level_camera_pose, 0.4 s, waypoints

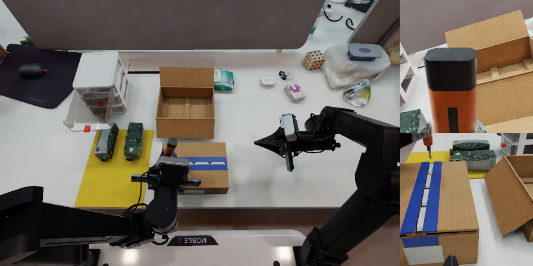R 177 571 300, -98 19 6, 6 0 100, 0. L -82 548 251, -2 7 100, 96 28 0, 24. Camera 704, 0 86 50, 100 -1 0
R544643325402519506506500600000 L480637313498507600596528500024

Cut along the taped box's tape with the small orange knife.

L479640312498502600596526501000
